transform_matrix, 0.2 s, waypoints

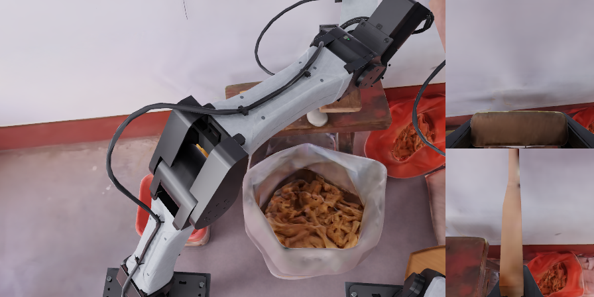R 379 -335 600, 86 13 -50, 12 -99 -4, 7. L 467 -122 592, 81 0 -58, 1 -100 2, 56. Camera 3 6 1135, 39 14 -91, 6 -99 -13
right matrix: 0.496 0.125 0.859 0.379 0.029 -0.991 0.127 -0.335 0.868 -0.038 -0.496 0.600; gripper: 0.007
left matrix: 0.584 0.015 0.812 0.467 0.028 -1.000 -0.002 -0.122 0.811 0.024 -0.584 0.592; gripper: 0.056

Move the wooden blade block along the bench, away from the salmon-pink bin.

right matrix: 0.469 0.148 0.871 0.382 0.060 -0.989 0.136 -0.374 0.881 -0.011 -0.472 0.619; gripper: 0.000
left matrix: 0.592 0.044 0.805 0.472 0.014 -0.999 0.045 -0.144 0.806 -0.016 -0.592 0.578; gripper: 0.015
